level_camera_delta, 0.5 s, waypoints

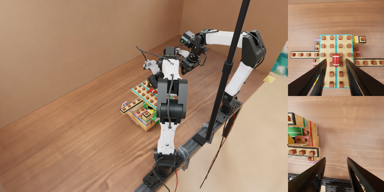R 242 748 958, -21 97 9, 71 9 70, 51. L 45 705 801, -38 83 42, 74 0 67, 45. Camera 912, 0 70 71, 100 0 0

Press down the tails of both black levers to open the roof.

R500500500500500500501 L500492499502501500501
